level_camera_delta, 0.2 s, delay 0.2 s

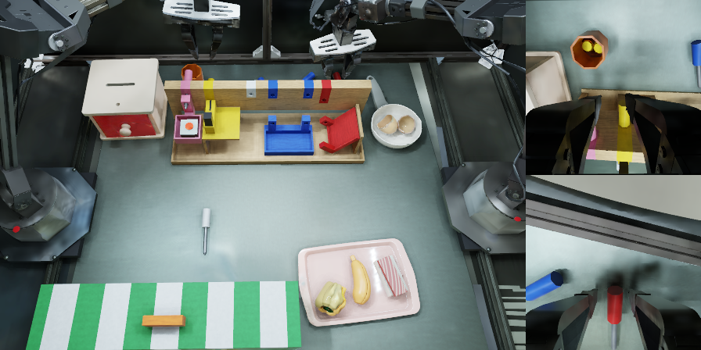R 191 757 655, 0 100 -3, 97 1 25, 33. L -126 635 613, -7 99 -12, 100 7 1, 23. Camera 770, 0 90 44, 100 -1 0

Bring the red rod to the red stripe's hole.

R496492505502501502497 L500500500500500500499
